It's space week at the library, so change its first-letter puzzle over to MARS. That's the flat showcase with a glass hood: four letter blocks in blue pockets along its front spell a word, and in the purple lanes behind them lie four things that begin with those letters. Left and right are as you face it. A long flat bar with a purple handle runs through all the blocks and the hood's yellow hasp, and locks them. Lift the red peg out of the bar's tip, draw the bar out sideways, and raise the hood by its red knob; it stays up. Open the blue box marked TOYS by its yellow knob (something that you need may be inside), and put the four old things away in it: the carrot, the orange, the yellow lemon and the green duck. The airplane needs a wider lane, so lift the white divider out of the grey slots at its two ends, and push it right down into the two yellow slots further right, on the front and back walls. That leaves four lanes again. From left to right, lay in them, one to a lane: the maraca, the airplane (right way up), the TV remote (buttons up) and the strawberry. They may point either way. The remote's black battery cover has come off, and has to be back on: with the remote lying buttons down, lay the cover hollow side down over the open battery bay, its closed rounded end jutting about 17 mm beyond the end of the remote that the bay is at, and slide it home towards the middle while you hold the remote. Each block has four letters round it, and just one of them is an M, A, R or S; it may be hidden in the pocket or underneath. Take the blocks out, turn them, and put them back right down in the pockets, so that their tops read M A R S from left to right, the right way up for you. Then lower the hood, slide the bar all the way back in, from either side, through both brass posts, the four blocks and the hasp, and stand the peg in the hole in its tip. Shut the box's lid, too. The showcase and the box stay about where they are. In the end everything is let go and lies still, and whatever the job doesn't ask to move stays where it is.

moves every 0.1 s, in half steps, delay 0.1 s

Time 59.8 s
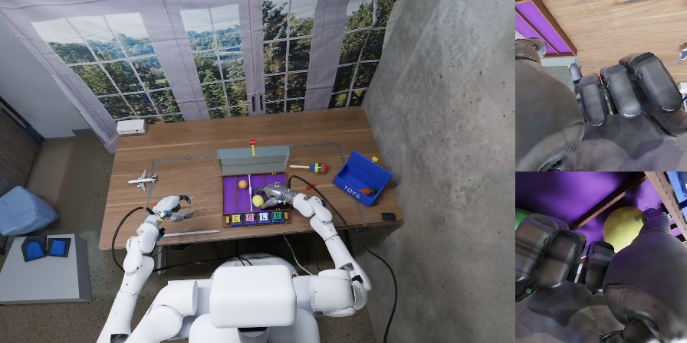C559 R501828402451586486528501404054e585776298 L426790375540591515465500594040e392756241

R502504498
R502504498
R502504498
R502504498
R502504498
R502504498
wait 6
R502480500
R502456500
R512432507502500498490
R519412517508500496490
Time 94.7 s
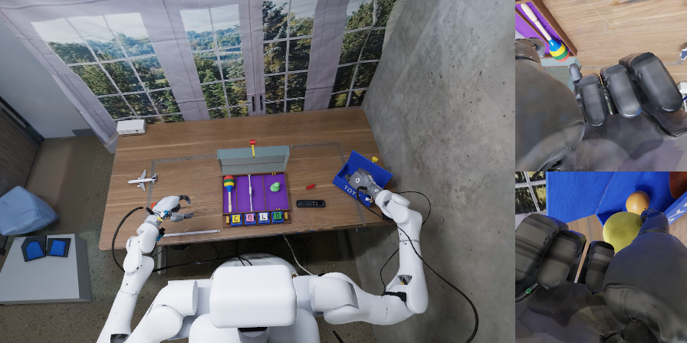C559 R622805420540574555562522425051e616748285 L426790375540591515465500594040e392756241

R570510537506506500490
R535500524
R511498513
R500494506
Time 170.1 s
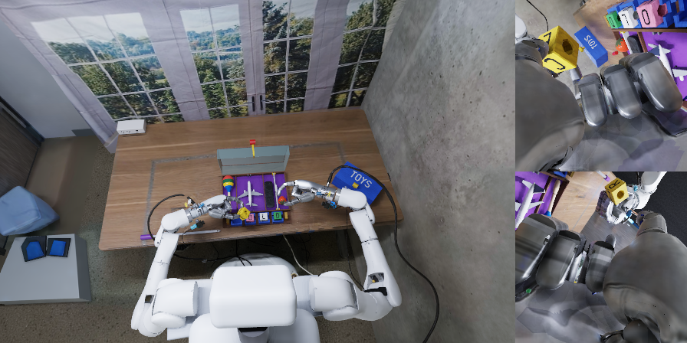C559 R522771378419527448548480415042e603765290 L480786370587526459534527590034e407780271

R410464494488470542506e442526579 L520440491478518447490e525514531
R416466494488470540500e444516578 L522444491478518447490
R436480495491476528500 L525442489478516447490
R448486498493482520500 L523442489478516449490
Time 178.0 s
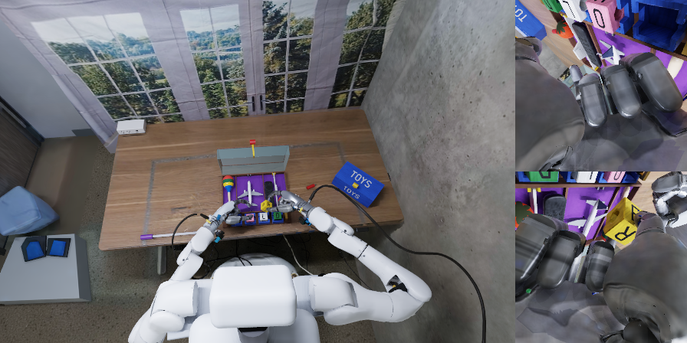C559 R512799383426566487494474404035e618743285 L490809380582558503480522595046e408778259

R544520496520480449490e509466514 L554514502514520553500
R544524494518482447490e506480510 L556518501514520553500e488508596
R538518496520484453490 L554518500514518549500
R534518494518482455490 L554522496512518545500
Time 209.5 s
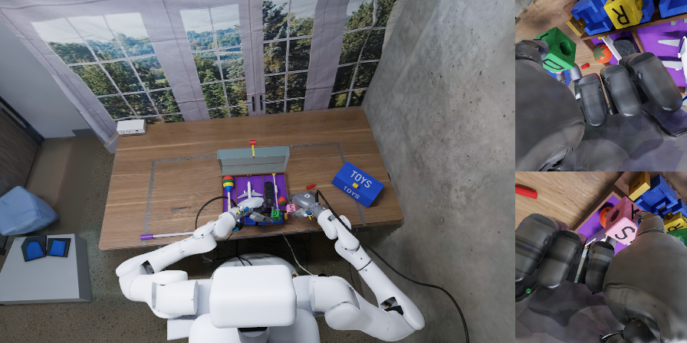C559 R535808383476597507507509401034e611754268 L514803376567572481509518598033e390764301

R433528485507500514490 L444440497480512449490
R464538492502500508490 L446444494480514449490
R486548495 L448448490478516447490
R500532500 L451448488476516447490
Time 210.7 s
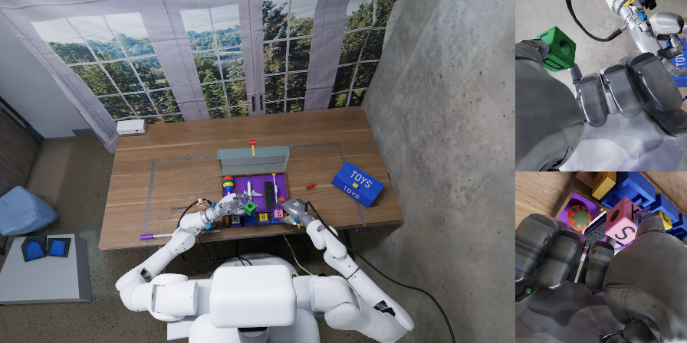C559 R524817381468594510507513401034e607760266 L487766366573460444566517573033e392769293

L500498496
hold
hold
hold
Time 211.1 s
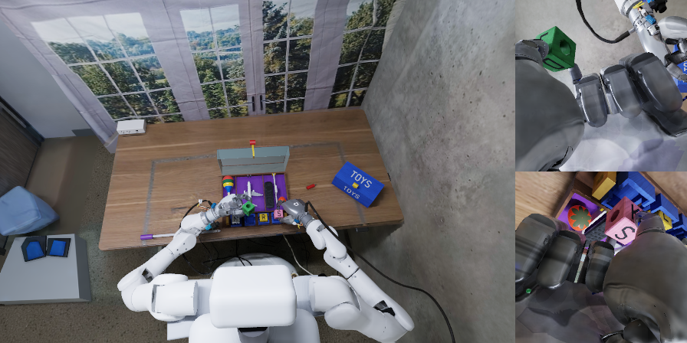C559 R524817381468594510507513401034e607760266 L487765366570457444568516572033e393770292

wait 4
R498510500498500504490
R496518498496500506490
R498520498
R500516500
R502510498
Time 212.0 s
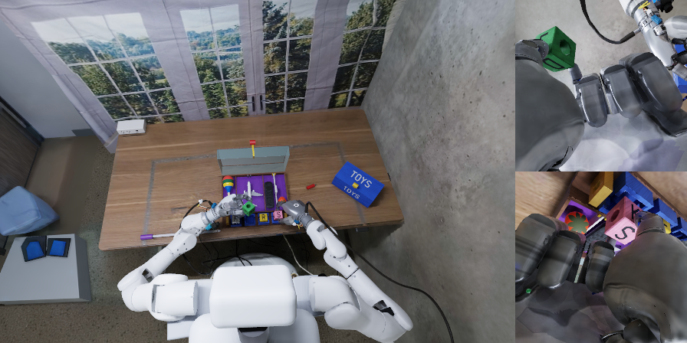C559 R524820381466593509506511401034e606761266 L487765366570457443568516572033e393770292

R504506496
R502504496496500496490
R502504500492500490490
R496504504487500485490
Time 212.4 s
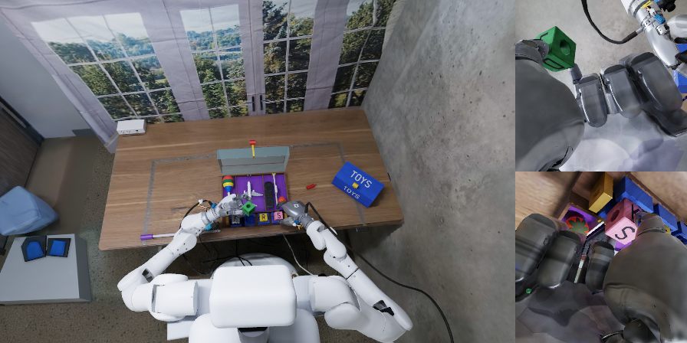C559 R524821380467594507506510401034e606762267 L487765366570457443568516572033e393770292

R494508506483500481490
R494512506487500483490
R494516504491498488490
R496518502496498494490
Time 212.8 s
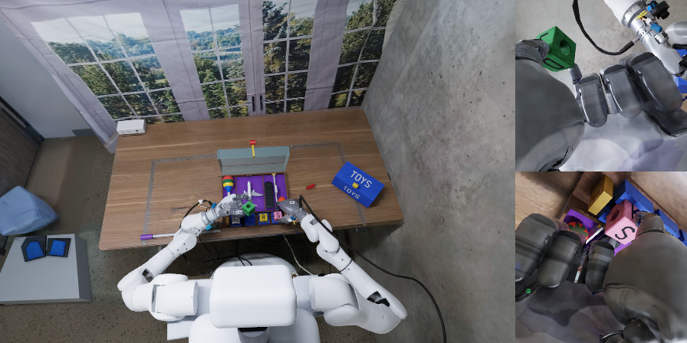C559 R523823381478597498506499400034e605764274 L487765366570457443568516572033e393770292

R498520500
R502514498
R500506498
hold
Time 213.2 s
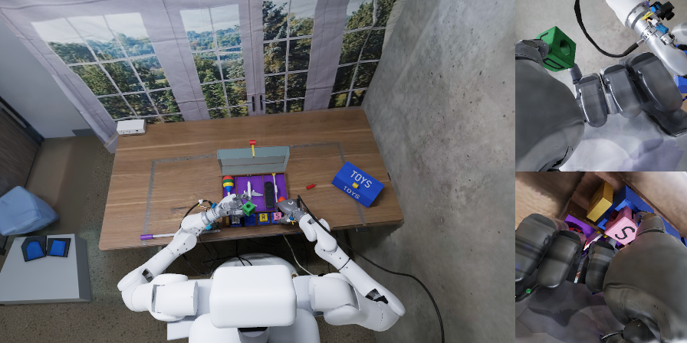C559 R523826381479598497507498400034e604765276 L487765366570457443568516572033e393770292

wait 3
R500500500500500500514 L498512508494488502490
R500502500500500500514 L497524516488478505490
R500502500500500500512 L493544522479464511490
L491554530473454515490
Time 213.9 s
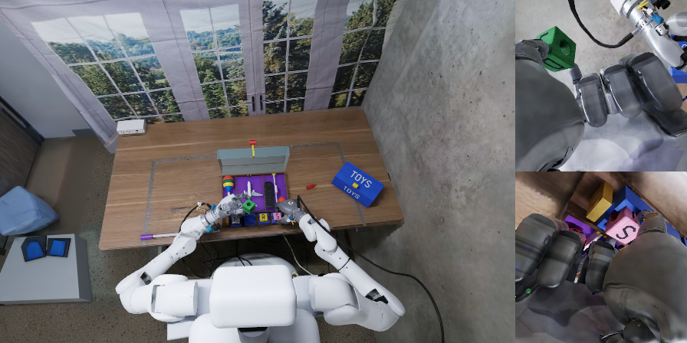C559 R523826381479598497507498400042e604765276 L487768369578456455558522579033e392770288

L489560528471450517490
L491560526471448515490
L491556526471448515490
L493556524471450513490
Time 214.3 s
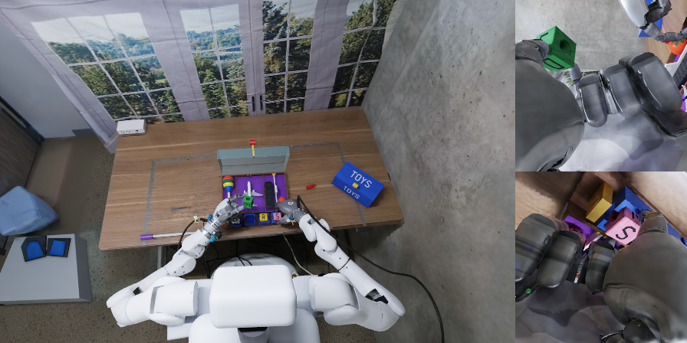C559 R523826381479598497507498400043e604765276 L485782378593463501517545587033e389767275

R500476500 L493544520477462511490
R500452500 L497534514482472507490
R494434504497504512500 L500516506490486504490
R490436506493508524500 L502504498
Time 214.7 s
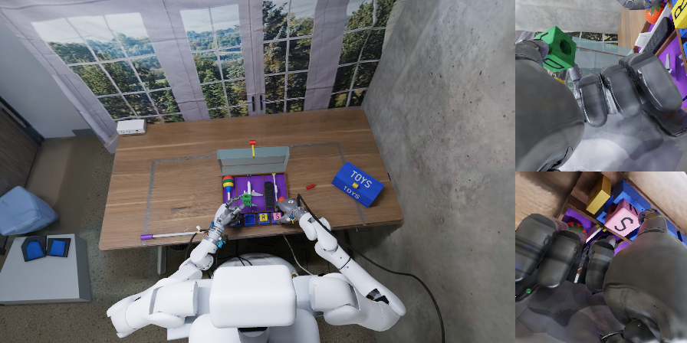C559 R522821381478597496507497400043e604764276 L484788382592470524496556583033e390768270

R486444507486514539500
R482450507482518551500 L498504500
R484456509480520553500 L498504500
R484460509480522553500 L498504500
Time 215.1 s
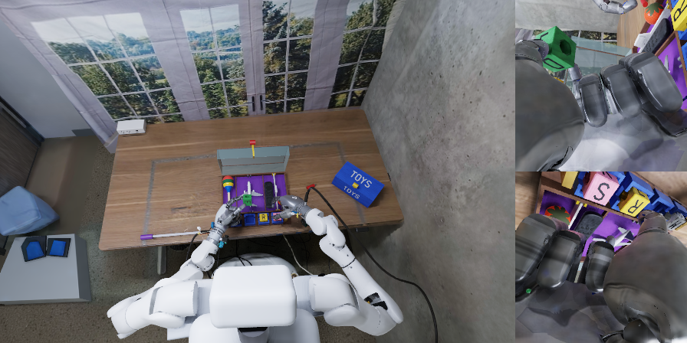C559 R517810381449585488500486401043e601767272 L484788381592470525496557582033e391768269

R482460507479522555500
R482464505479520555500
R482464507477520555505
R480464507477520555505
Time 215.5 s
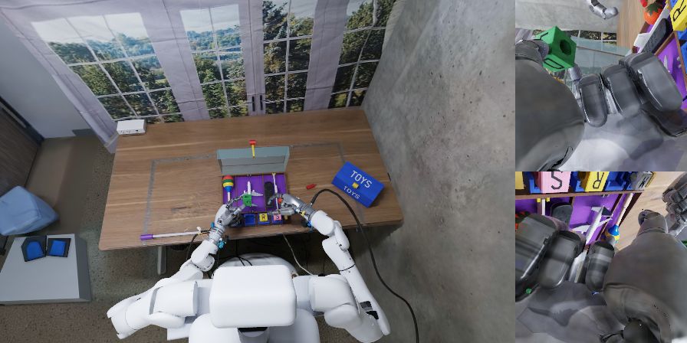C559 R512802382418556486496470405044e592773265 L484788381592470525496557582033e391768269

R478464505477520555500
R478464505477520557500
R478464505477520555500
R478466503478520553500
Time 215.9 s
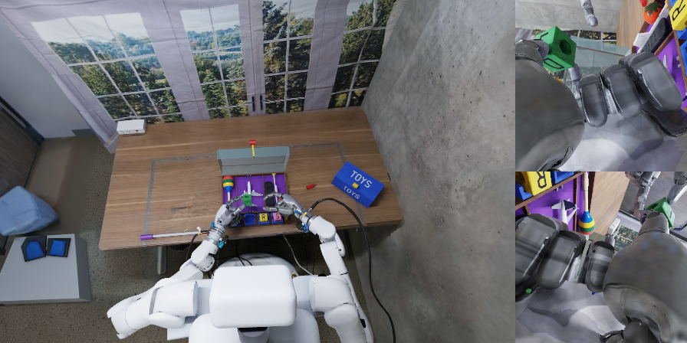C559 R506793382402517492499454411047e579778260 L484789381592470525496557582033e391768269

R480472501482516545500
R482480499486512535500
R492492500491506518500
R496500498496502506500
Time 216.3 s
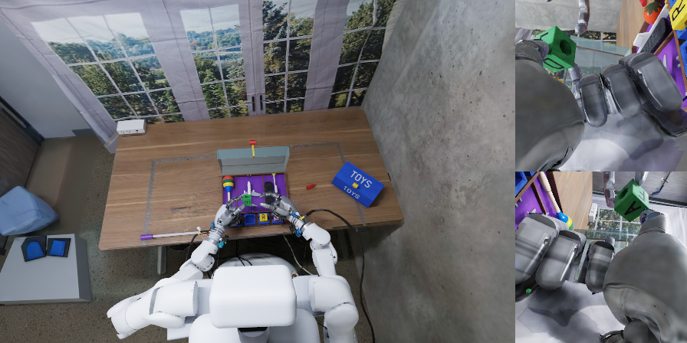C559 R503788383401489501505445417047e568781255 L484789381592470525496557582033e391768269

R500500500
hold
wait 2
R482496501
R462494502500502500500
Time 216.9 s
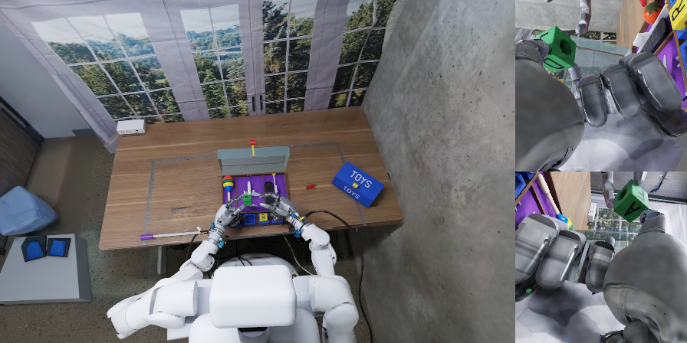C559 R502788383401487503505444417047e567781254 L484789381592470525496557582033e391768269

R448490500
R446488500
R454490500
R462490500
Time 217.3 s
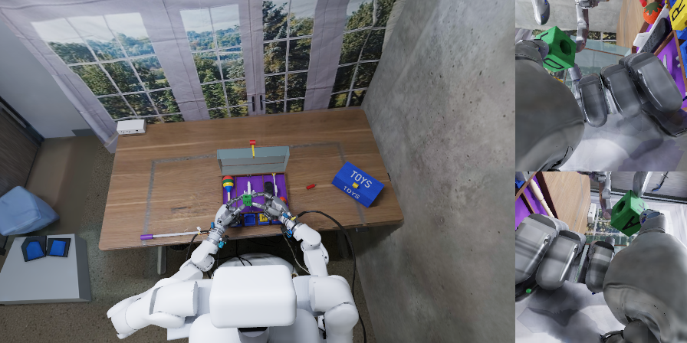C559 R492787383401487503504444417047e564781254 L484789381592470525496557582033e391768269

R480492501500502500460
R492494502500502500460
R500500502500500500469
R500500502500500500469
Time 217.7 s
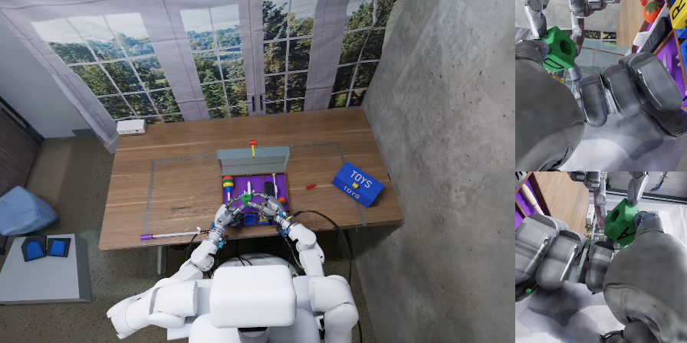C559 R490786383401487504504444417034e562782254 L483789382592470526496557582033e391768269

R500500502500500500469
L502498498500500500518
L502498498500500500518
L502500498500500500516
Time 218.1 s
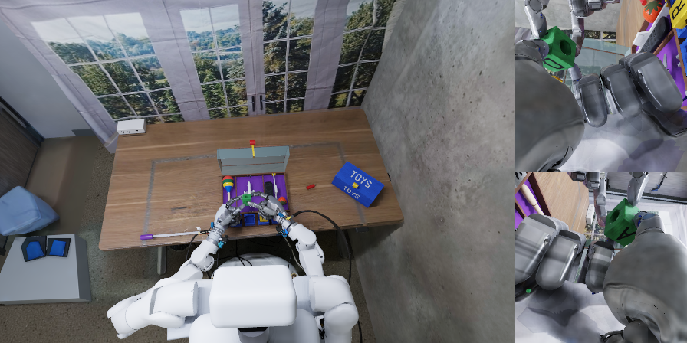C559 R490786383401487504504444417034e562782255 L483789382592470526496557582038e391768269

hold
hold
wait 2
L480506495
L462512490
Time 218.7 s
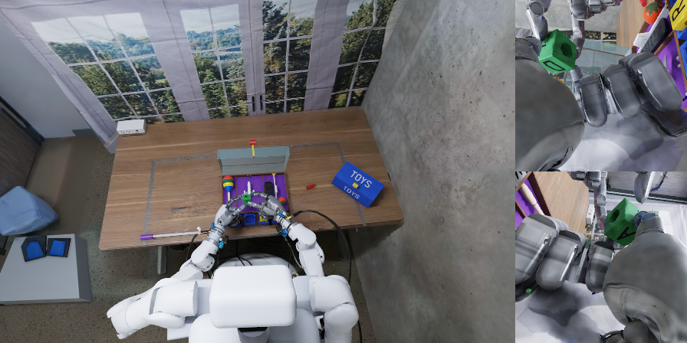C559 R490786383401487504504444417034e562782255 L483788381592470525496557582046e390768269

L452518490
L450518490
L468512495
L488506499
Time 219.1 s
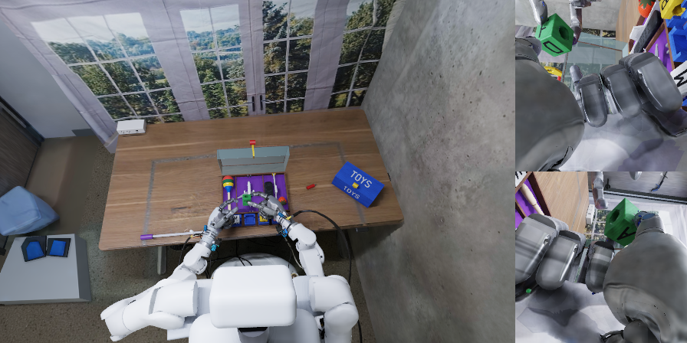C559 R490786383401487504504444417034e563782255 L475791379592469526496557582046e387764267

hold
hold
R502508498507498488490 L480504497504502508500
R502516496511494476490 L462510494505504518500
R500522494520490463490 L430524491505508532500
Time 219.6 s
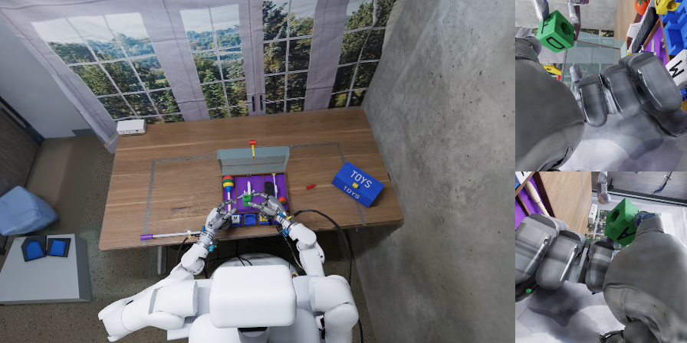C559 R490788383400493503502445416034e564782255 L473792378593473524495556583046e385761267

R498524492524486453490 L411528484506512540500
R496526490526484449490 L389534483510512550500
R496526492528484449490 L379540480511514557500
R496526490526484449490 L375542478509516558496
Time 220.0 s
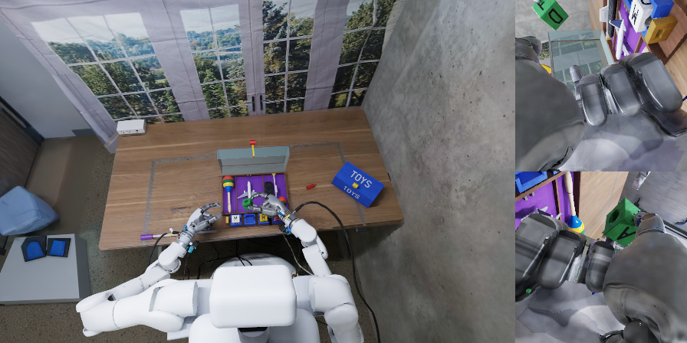C559 R491795382404526496493461408034e575780260 L454798375599501515486548587046e375744271

R495526488526484449490 L375542476509516558500
R495524488526484449490 L375542476509516558500e490426506
R493526488526484449490 L373544476509516558500
R493526488526482449490 L361544474511516563500
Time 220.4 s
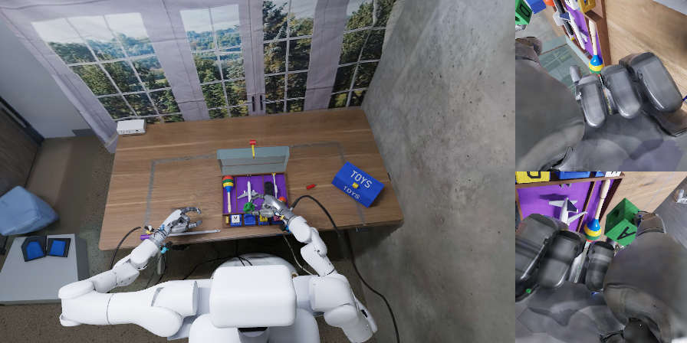C559 R491801381421561496491482402034e585777267 L432806370593537506480535592045e370727275

R491528486526482449490 L345546477511516569500e503490438
R491528486526484449490 L335548476513518573500e505508424
R489530483524484449490 L334532494515508563500
R487530483520484457490 L362522496515510557495
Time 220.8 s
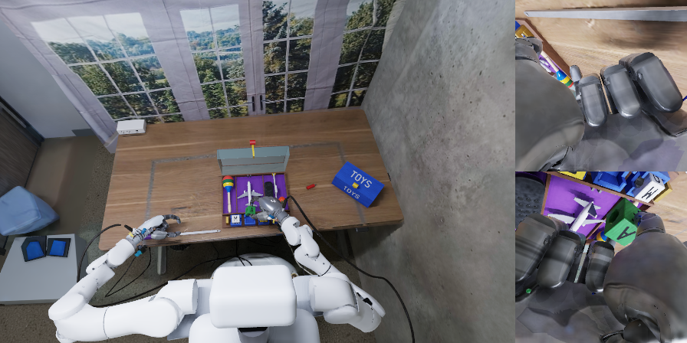C559 R492808380449586504497503400034e592775275 L405817363567574498481520596045e371726265

R487532485518486465490 L370524490514512555495e507516468
R492538492511492480490 L380524489512510549500e507522470
R494546492500496494490 L394516499512508543500
R500530496 L424506505511506533500
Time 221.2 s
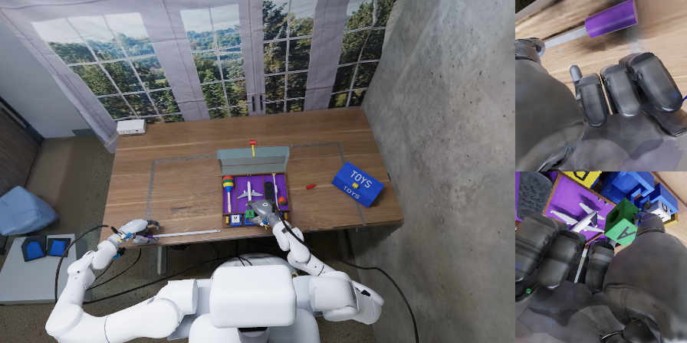C559 R490815379467594511506513401034e593774281 L381825358534594499487506599040e372728259

R500512496 L444504501507504522500
L470502501504502510500e504514492
L488500501e504514492
L500496508
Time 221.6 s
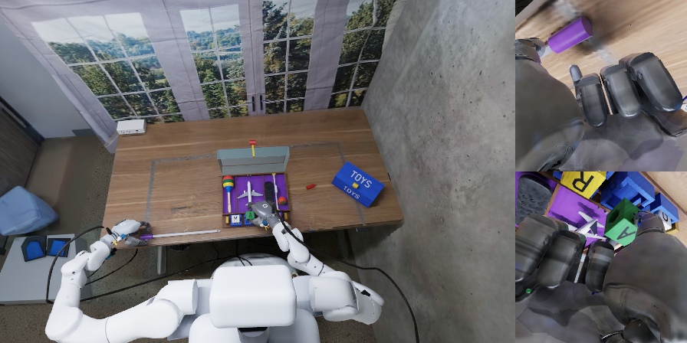C559 R491817379468594510506513401034e592774281 L371826358521598501489501599040e372729258

L500496506
hold
hold
R500510498498502498490
R502518498496504496490
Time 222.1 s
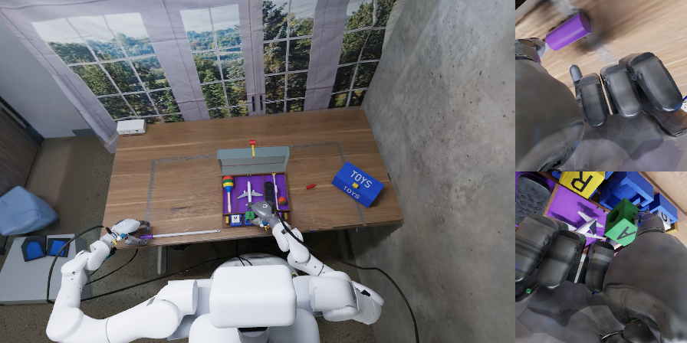C559 R491818378468594510506513401034e592775281 L371826358521598502489500599040e372730258

R500520498
R500516500
R504510500
R504506496
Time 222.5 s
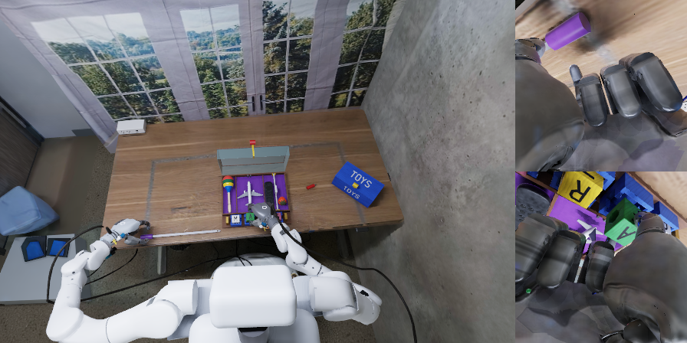C559 R491821378469595509505511401034e591775281 L371826358521598502489500599040e372730258

R504506498494500496490
R504506502490500490490
R498506504487500485490
R494510506483502481490
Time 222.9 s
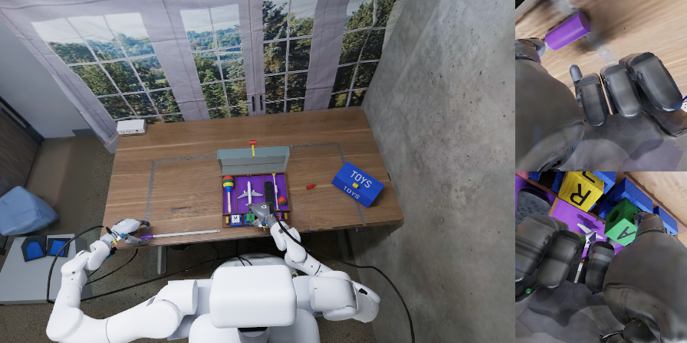C559 R491821378474596505506507400034e590776283 L371826358521598502489500599040e372730258

R494516506487502485490
R494520506490500490490
R500524502494500494490
R500524500
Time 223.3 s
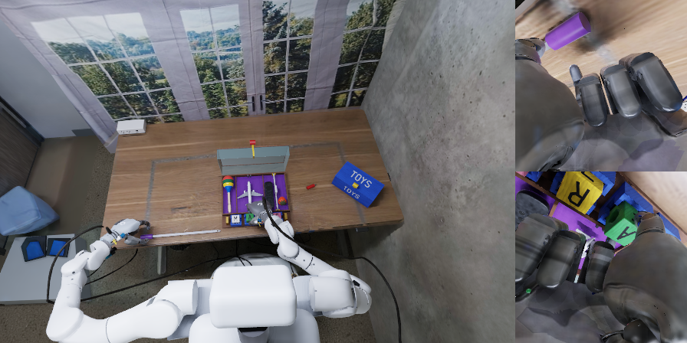C559 R490824379483598497506498400034e585778290 L371826358521598502489500599040e372730258

R500516500
R500508498
hold
hold
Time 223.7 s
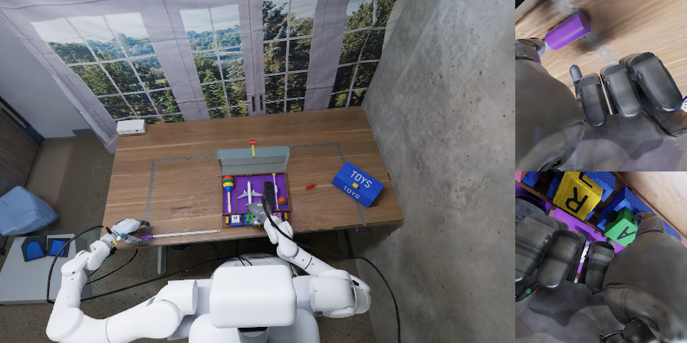C559 R490826379483599497506498400034e584778291 L371826358521598502489500599040e372730258

R500502500498500500515
R500502500498500500515
R502502500500500500512
hold
hold
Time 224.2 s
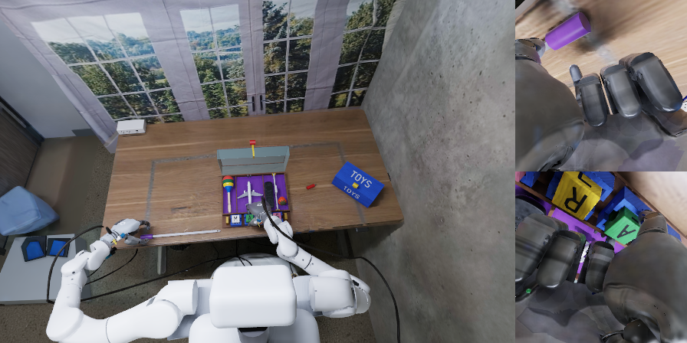C559 R490826379483599497506498400043e584778291 L371826358521598502489500599040e372730258

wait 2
R502478500
R502454500
R498414510504496500500
R497386522506492498500
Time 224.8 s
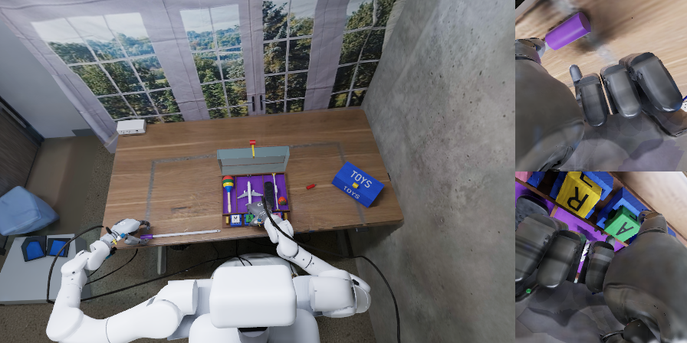C559 R491822377484599494506495400043e585778293 L371826358521598502489500599040e372730258

R498364536512488497500
R496354542514484497500
R498350542514482495500
R500348546516482495500e515444607
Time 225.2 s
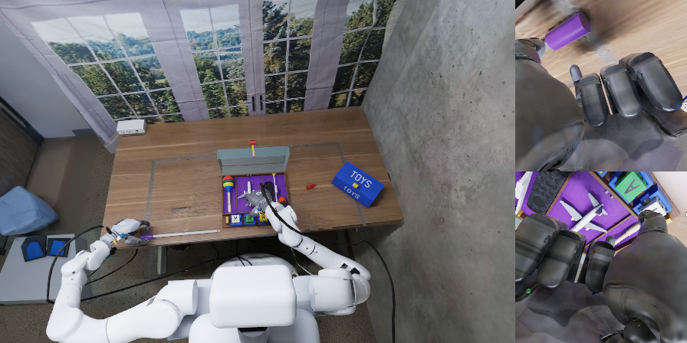C559 R491799381488599496516498401043e586774305 L371826358521598502489500599040e372730258

R498346546518482497500e519430611
R502348548518482495500
R502364554520476491500
R501376564523472489500e524406583
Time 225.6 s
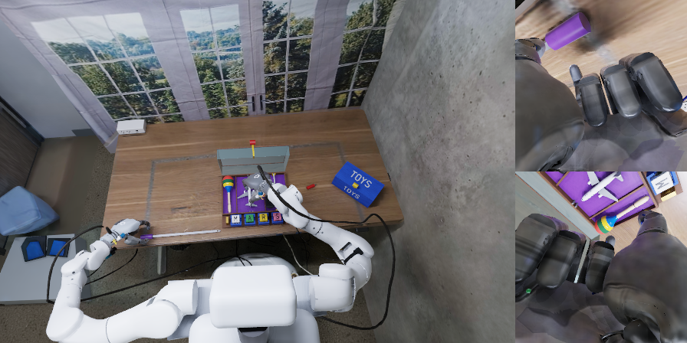C559 R490773387493600502530504405043e588762324 L371826358521598502489500599040e372730258

R504406578525464487500e541396566
R512424595531458481500
R516452599529456479500
R512468597527454481500
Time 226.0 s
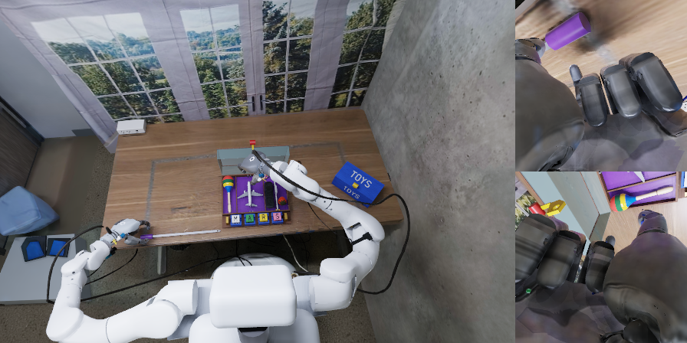C559 R490757402502598519562514423043e593744337 L371826358521598502489500599040e372730258

R510484593527452481500e502426540
R508492590525452481500e488428545
R510496589525454479500
R506494588525452479500
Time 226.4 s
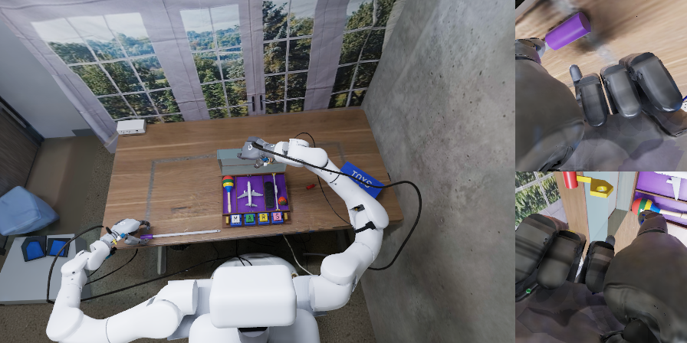C559 R491757417504593535584515448043e592732344 L371826358521598502489500599040e372730258

R500496584525450481500
R498498586523452481500
R497506576521454481500
R491510570519454483500
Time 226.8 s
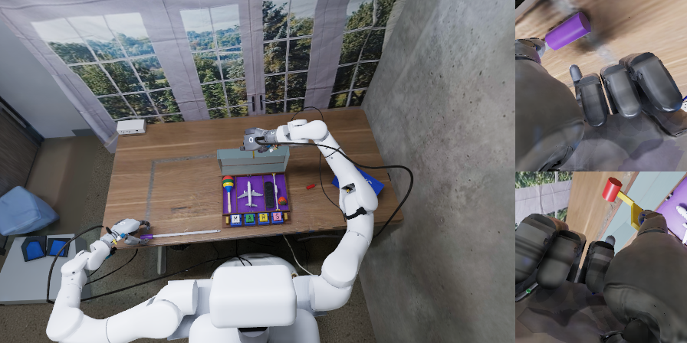C559 R493759435502585553598508483043e581720354 L371826358521598502489500599040e372730258

R488508549515462489500e451422524
R492510540513468489500e463428516
R503504526508482490500
R502498508502496494500
